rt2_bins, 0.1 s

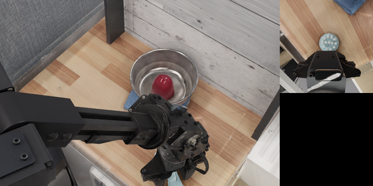R 244 -82 15, -1 0 -100, 86 -51 -1, 37. Camera 54 -179 591, 40 34 -85, 65 -76 0

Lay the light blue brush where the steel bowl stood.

0 128 128 139 128 127 128 81
